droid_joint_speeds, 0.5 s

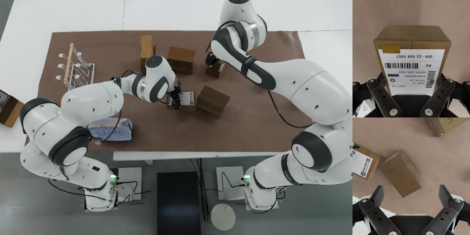R joints 15 -11 9 -110 0 101 -1, 451 -181 297, 0 0 -100, 47 -88 -1, 88. L joints -19 -2 -30 -132 -23 142 -118, 366 -7 101, -2 -32 -95, 100 -2 -2, 85. Camera -140 10 1135, 37 1 -93, -1 -100 -1

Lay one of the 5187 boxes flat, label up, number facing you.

[0.00, 0.00, 0.00, 0.00, 0.00, 0.00, 0.00, 0.00, 0.00, 0.05, -0.01, -0.01, 0.00, 0.06, -0.01, 0.49]
